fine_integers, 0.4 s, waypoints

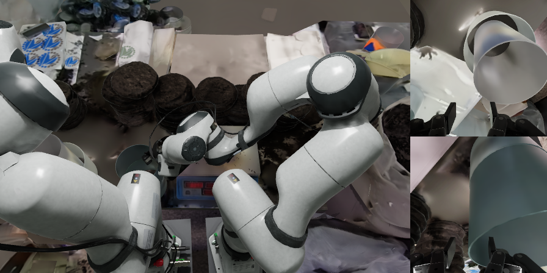R 333 153 238, 41 46 -79, -70 71 5, 49. L 396 582 370, -21 31 -93, -88 -47 4, 49. Camera -109 -3 1092, 50 -5 -87, -6 -100 3
33285,15335,23823,-9382,23398,3896,4865,39613,58193,36965,-25156,15175,5200,4938

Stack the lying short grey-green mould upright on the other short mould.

32304,13963,29582,-9394,23516,3837,4977,39606,58202,36963,-25148,15184,5186,5027
